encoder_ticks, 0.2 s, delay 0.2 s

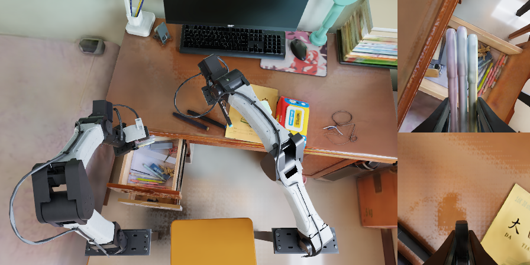R joints 33 148 148 -67 12 8, 507 -25 94, 43 3 -90, 35 -93 14, 13. L joints 5 105 64 -44 21 75, 334 277 25, 11 -35 -93, -95 -32 1, 29. Camera 42 46 921, 35 -1 -94, -1 -100 0
2422,3734,3727,1285,2184,2138,13,2102,3240,2771,1547,2287,2901,29

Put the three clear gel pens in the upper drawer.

2451,3727,3703,1340,2150,1994,0,2082,3244,2597,1744,2277,2818,0
